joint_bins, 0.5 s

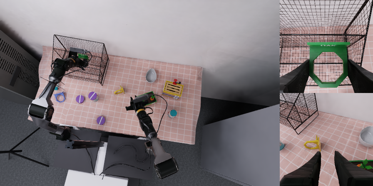R joints 28 61 -24 7 -1 -3, 269 -137 184, 72 43 -55, 47 -88 -7, 24. L joints -8 99 -90 -1 52 -5, 451 232 239, 53 -4 -85, -6 -100 1, 64. Camera -6 -209 1212, 29 4 -96, 14 -99 1

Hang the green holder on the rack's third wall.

154 176 119 207 100 61 56 123 148 93 132 145 122 57
